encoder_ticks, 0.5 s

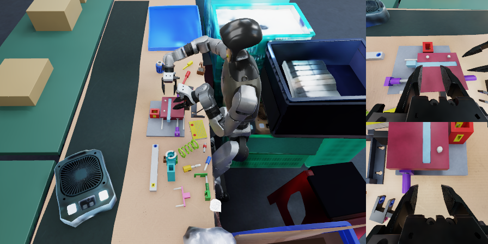R joints -50 -63 52 23 25 1 65, 285 -169 37, 4 57 -82, 100 -7 1, 46. L joints -26 -2 -41 -29 -62 55 86, 261 -36 95, 80 -12 -59, -12 -99 4, 35. Camera 260 737 948, -3 -61 -79, -100 5 0
1484,1336,2644,2311,2337,2059,2790,46,1755,2027,1581,1718,1348,2673,3032,35

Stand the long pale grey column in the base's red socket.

1483,1257,2624,2209,2384,2111,2808,47,1698,2031,1580,1726,1311,2698,3025,35
